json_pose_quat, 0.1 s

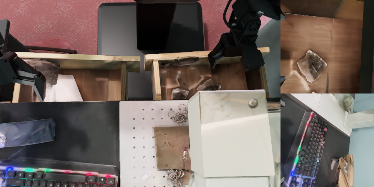R 256 -322 153, 78 23 -58, 27 -96 -2, 107. L 83 216 -115, 37 2 -93, 5 -100 0, 91. Camera 323 -71 694, -19 0 -98, 2 100 0
{"right": {"position": [0.256, -0.322, 0.153], "rotation": [0.072, -0.880, -0.117, -0.455], "gripper": 0.107}, "left": {"position": [0.083, 0.216, -0.115], "rotation": [0.003, -0.982, -0.027, -0.189], "gripper": 0.091}}

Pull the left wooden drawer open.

{"left": {"position": [0.041, 0.214, -0.119], "rotation": [0.005, -0.984, -0.022, -0.175], "gripper": 0.090}}
